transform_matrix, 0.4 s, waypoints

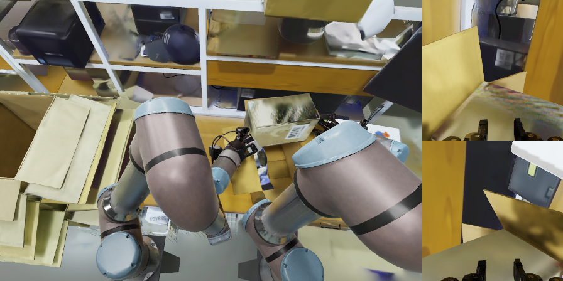R 523 -371 309, 67 50 -56, -57 -14 -81, 33. L 472 -112 291, 84 -38 -39, 46 11 88, 32. Camera -17 3 1090, 49 3 -87, 8 -100 1
right matrix: 0.481 -0.571 0.665 0.523 -0.856 -0.144 0.496 -0.371 -0.187 -0.808 -0.558 0.309; gripper: 0.033
left matrix: 0.294 0.457 0.840 0.472 0.918 0.110 -0.381 -0.112 -0.267 0.883 -0.387 0.291; gripper: 0.032

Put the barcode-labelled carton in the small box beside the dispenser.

right matrix: 0.483 -0.577 0.659 0.521 -0.853 -0.140 0.503 -0.368 -0.198 -0.805 -0.560 0.302; gripper: 0.032
left matrix: 0.301 0.461 0.835 0.470 0.913 0.114 -0.392 -0.115 -0.276 0.880 -0.387 0.286; gripper: 0.033
